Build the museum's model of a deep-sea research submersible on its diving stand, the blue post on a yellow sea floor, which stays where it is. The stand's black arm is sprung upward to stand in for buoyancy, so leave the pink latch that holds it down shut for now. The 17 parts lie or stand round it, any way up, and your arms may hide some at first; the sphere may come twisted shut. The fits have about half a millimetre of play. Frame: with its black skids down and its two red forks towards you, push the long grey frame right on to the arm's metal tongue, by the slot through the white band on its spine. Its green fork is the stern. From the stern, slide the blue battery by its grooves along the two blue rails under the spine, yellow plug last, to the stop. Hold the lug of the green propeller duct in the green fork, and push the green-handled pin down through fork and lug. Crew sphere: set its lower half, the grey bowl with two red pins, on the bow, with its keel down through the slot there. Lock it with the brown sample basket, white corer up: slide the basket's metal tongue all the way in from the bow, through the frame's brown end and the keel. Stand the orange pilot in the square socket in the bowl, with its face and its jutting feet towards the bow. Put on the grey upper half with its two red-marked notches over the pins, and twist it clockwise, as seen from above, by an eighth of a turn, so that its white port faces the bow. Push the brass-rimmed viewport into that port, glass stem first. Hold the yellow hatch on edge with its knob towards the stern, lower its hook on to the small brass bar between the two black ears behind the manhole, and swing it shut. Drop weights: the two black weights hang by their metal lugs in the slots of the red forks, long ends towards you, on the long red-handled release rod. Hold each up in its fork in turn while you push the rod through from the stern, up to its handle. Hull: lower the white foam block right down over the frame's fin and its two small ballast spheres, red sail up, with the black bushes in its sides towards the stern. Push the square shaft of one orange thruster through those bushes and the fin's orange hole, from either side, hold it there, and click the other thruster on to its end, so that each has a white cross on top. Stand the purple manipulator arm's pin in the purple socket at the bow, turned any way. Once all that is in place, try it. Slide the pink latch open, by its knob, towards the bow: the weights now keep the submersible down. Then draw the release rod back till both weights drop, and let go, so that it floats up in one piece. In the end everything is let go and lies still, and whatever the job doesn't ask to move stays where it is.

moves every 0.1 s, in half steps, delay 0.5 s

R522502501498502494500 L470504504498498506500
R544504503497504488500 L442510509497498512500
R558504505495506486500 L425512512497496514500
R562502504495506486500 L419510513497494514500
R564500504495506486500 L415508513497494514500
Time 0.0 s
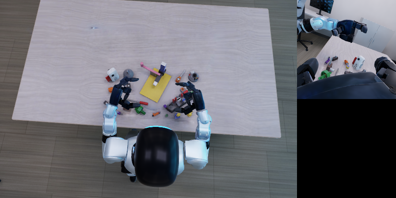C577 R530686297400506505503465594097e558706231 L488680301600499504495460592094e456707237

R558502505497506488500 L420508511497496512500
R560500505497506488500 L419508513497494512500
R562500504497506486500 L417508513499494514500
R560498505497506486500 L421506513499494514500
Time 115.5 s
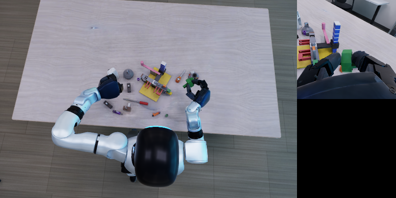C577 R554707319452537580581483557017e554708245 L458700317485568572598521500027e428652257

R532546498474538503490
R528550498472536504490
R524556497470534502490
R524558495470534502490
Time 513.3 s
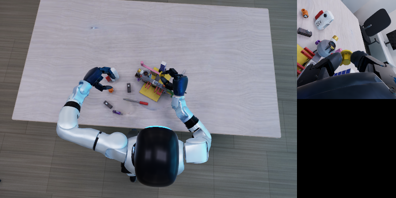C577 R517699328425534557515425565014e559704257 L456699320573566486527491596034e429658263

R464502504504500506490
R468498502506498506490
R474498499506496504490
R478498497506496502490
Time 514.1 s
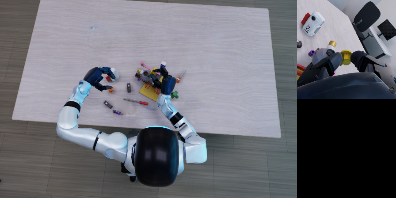C577 R507706333428525565534431564014e545706261 L456699320573566486527491596034e429658263

R480486495506494500490
R482484495506494500490
R482482495506494500490
R482484495506494502490
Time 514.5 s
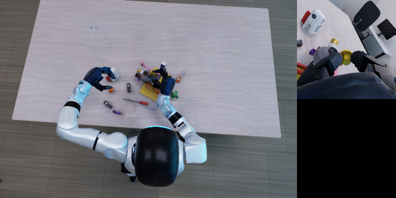C577 R506709333429525566535431563014e544706261 L456699320573566486527491596034e429658263

R482484495506492502490
R482484495506492500490
R482484495506494500490
R482484495506494500490
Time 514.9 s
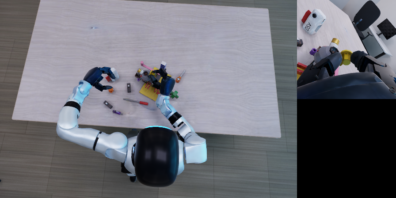C577 R506709333429525566535431563014e544706261 L456699320573566486527491596034e429658263

R482484495506494500490
R482484495506494500490
R482484495506494500490
R482484495506494500490
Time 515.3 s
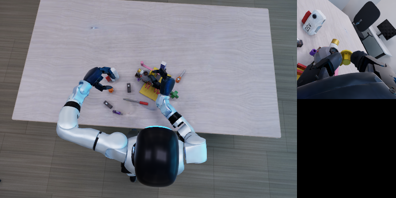C577 R506709333428524565535431563014e544706261 L456699320573566486527491596034e429658263

R482484495506494500490
R482484495506494500490
R486486497506496500490
R490490499
R494494498
R496496498
R498496500
hold
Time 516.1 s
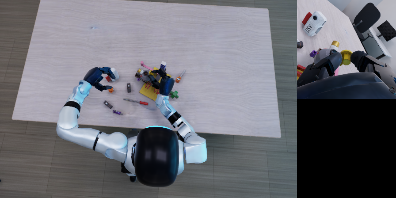C577 R504708333427524565533430563014e544706261 L456699320573566486527491596034e429658263

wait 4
R494498500494498504490
R492498502488496509490
R492502506483498511490
R496506508480500509490
R498506506486502507490
R502506504492502502490
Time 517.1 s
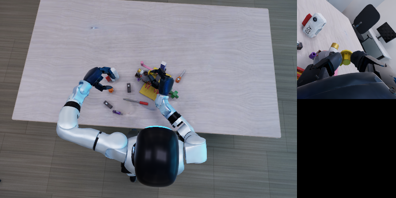C577 R504707333427523564533429563014e543706261 L456699320573566486527491596034e429658263

R502506502
R502506502
R502504502
R502504502
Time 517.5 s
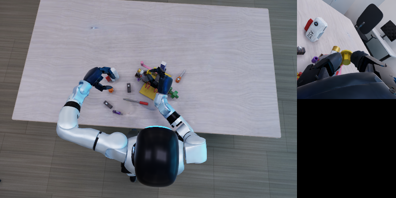C577 R502707333425525562536437569014e542706262 L456699320573566486527491596034e429658263

R502504500
R502504500
R502504500
R502504500
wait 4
R502504502
R502506502
R502508500
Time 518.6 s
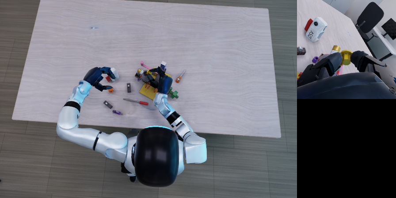C577 R502707334425525562536438569014e542706262 L456699320573566486527491596034e429658263

R500506500
R500508500
R502508500
R502508502
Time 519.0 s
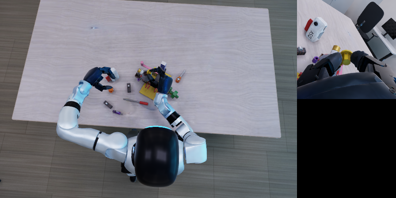C577 R503708334425525562536438570014e542706262 L456699320573566486527491596034e429658263

R502508502
R502510504
R502510504500500496490
R502510502502500496490
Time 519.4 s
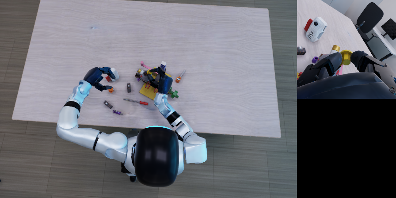C577 R503708334425524562537438569014e542706262 L456699320573566486527491596034e429658263

R502510500504500494490
R500500500500500500490
hold
hold
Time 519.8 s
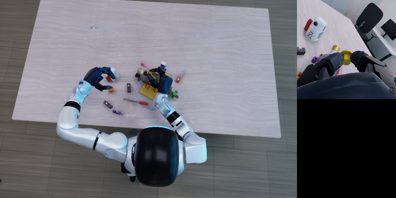C577 R503708334425524562537437569014e542706262 L456699320573566486527491596034e429658263

hold
hold
R502500498
R500500496496502498490
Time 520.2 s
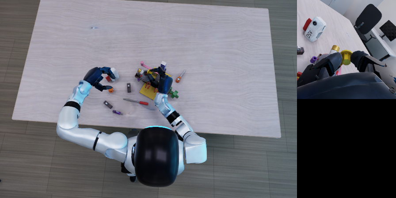C577 R503708334425523562537437568014e542705262 L456699320573566486527491596034e429658263

hold
hold
hold
hold
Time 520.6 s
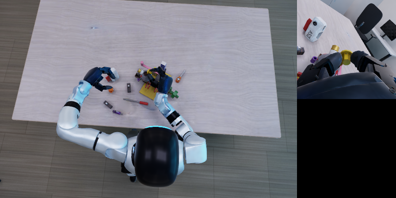C577 R503708334425523562537437568014e542705262 L456699320573566486527491596034e429658263

hold
R498498498500494502490
R496494496500490506490
R496496498500492506490
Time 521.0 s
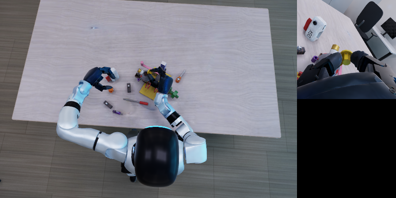C577 R503708334426525562537438569014e542706262 L456699320573566486527491596034e429658263

R500498500
hold
R504500502
R504500502
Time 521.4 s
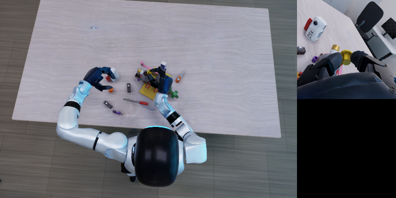C577 R503708334424525560536438570014e542706262 L456699320573566486527491596034e429658263

R504500504
R504500504
R504500504
R504498502
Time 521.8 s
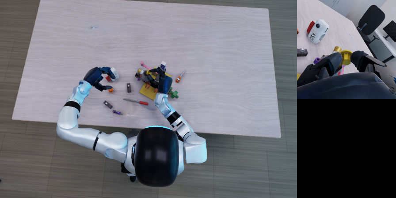C577 R502708333423524559535439571014e543706261 L456699320573566486527491596034e429658263

R504498502
R504498502
R504498502
R504498504
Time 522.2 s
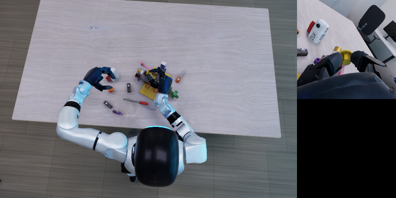C577 R502708333423524559535439571014e543706261 L456699320573566486527491596034e429658263

R504498502
R502498502
hold
hold
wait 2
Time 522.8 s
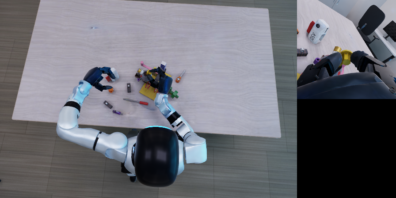C577 R502708333423523559536439571014e543706261 L456699320573566486527491596034e429658263

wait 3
R502498502
R504498504
R502500504
R500502502
hold
R498502500
R500502502
hold
hold
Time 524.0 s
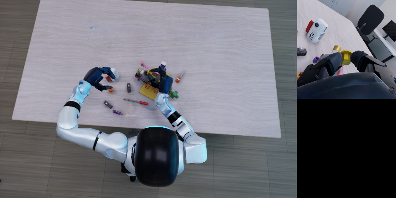C577 R503708334423523559536439571014e543706262 L456699320573566486527491596034e429658263

R500500502
R500500502504502498490
R500500502508502498490
R498500500510500495490
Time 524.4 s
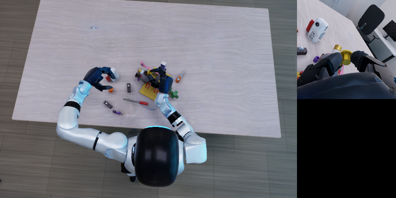C577 R503709334423523559536439571014e543706262 L456699320573566486527491596034e429658263

R494500496512498493490
R496502494514498491490
R496502494516500491490
R496502494514498491490
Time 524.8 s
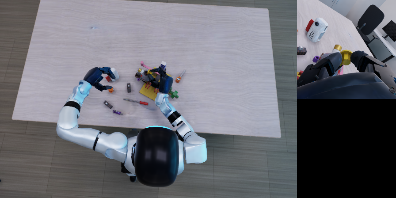C577 R504709334424522560537438569014e543705262 L456699320573566486527491596035e429658263

R498504496512500493490
R498504496508500494490
R498506498506500496490
R498506498
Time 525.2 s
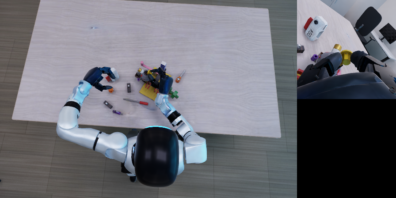C577 R503709334424521562534432565014e543705263 L456699320573566486527491596035e429658263

R498508500
R498508498
R498510498
R500510498
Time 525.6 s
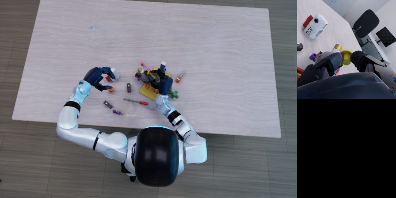C577 R503709333424519562533428561014e543705263 L456699320573566486527491596035e429658263

R500512498
R498512500
R498514500496500494490
R500500500500500500490
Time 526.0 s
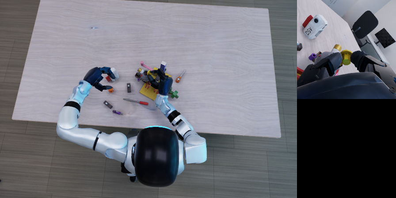C577 R503709333424518563533427560014e543705263 L456699320573566486527491596035e429658263

hold
hold
hold
R500498500494500500490
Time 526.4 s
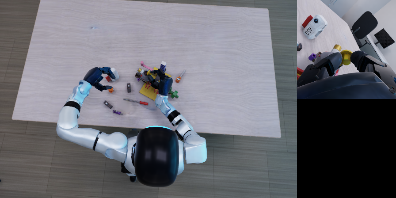C577 R503709333424517563533427560014e542705263 L456699320573566486527491596035e429658263

R502496500486500503490
R502492502482500505490
R504492502482502505490
R504492502482502505490
R502492500480500505490
R502494500486500505490
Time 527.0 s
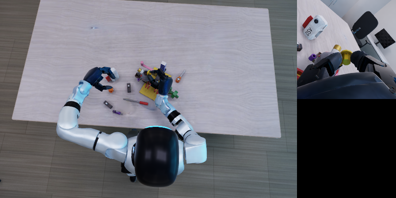C577 R503709333424518562533429562014e543705263 L456699320573566486527491596035e429658263

R500500500492500502490
R500504500
R498504500
R498504498
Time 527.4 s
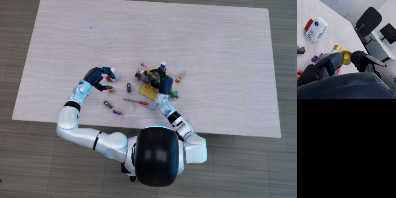C577 R503708334423523560535437569014e543706261 L456699320573566486527491596035e429658263

R498504498
hold
hold
hold
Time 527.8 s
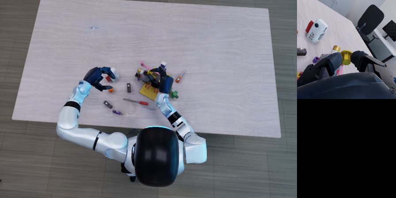C577 R503707334423524559536440571014e543706261 L456699320573566486527491596035e429658263

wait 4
R500502500
R500504500
R500504500
R498504500
R498504500
R500506500
R500506500
R500506502
R500506502500500498490
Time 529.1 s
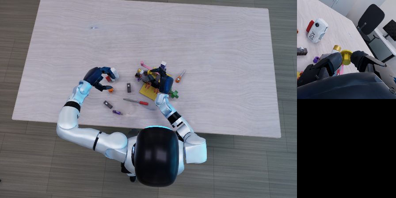C577 R503708334423523560536439571014e543706261 L456699320573566486527491596035e429658263

R500506504
R500500500500500500490
hold
hold
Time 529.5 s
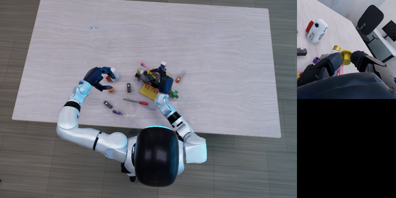C577 R503708334423523560537439570014e543706261 L456699320573566486527491596035e429658263

hold
hold
R500498500
R498494498
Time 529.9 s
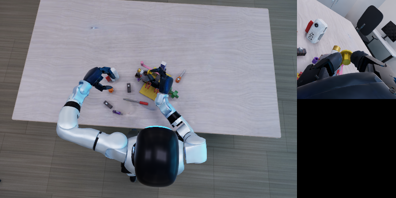C577 R503708334423522560537439570014e543706261 L456699320573566486527491596035e429658263

R498496498
hold
hold
R498498500
hold
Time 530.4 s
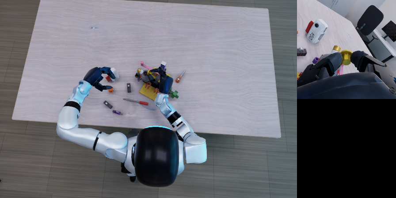C577 R503708334423523560537439571014e543706261 L456699320573566486527491596035e429658263

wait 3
R498498500500500498490
R496498500
R498500500
hold
R498502500
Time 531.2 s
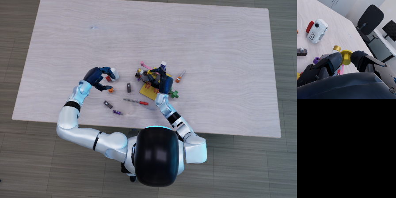C577 R503708333423523560537439571014e543706261 L456699320573566486527491596035e429658263

R500504500
R500504502
R500504502
R502504504
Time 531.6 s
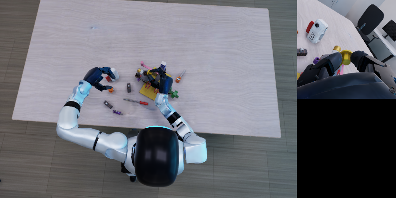C577 R503708333423523560537439571014e542706261 L456699320573566486527491596035e429658263

R502506504500498498490
R502506502502498496490
R502506502504500496490
R502508500508500494490
R502508500512500491490
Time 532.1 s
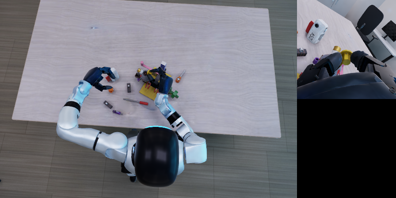C577 R503708333423522560537439570014e542706261 L456699320573566486527491596035e429658263

R502508500511500489490
R504504500514500491490
R502500502514500493490
R500500500512500495490
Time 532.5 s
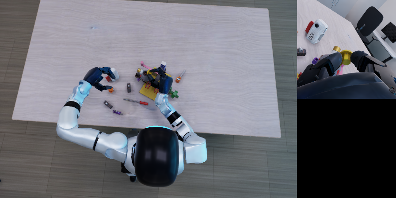C577 R503708334423521560536436568014e543706262 L456699320573566486527491596035e429658263

R502500500508502496490
R500500500506500498490
hold
R502502502
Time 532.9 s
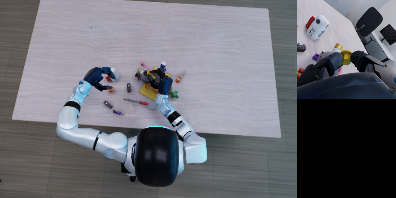C577 R503710333424521561532431565014e543705262 L456699320573566486527491596035e429658263

R502504502
R502504502
R502506502
R502506502
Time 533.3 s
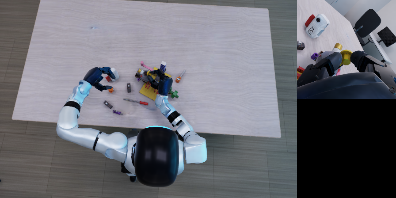C577 R503710333424520562531428562014e543705263 L456699320573566486527491596035e429658263

R502508502
R502508502
R502508502
R500500500500500500490
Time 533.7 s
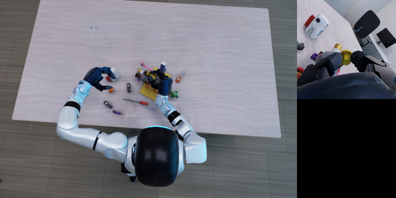C577 R503710333424519562531428561014e543705263 L456699320573566486527491596035e429658263

hold
hold
hold
hold
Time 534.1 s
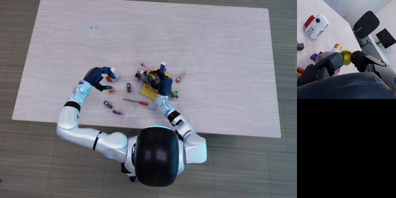C577 R503710333424518562532427561014e542705263 L456699320573566486527491596035e429658263

R500500500
R498500502493500488490
R496498502489502477490
R496500502484502469490
R498500504482504467490
R498502504484504469490
R498502504484502469490
R498504504484502467490
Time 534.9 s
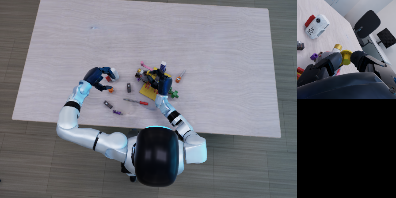C577 R502710333424524561528428563014e543705263 L456699320573566486527491596035e429658263

R498504504484502467490
R500504504484502469490
R498506504484502469490
R500508504484502469490
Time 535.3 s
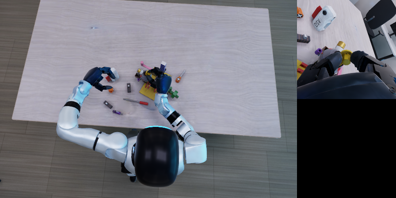C577 R501709333431543558516430570014e543705263 L456699320573566486527491596035e429658263

R500508504484502469490
R500508502482502469490
R500508502482502469490
R500510502482502469490
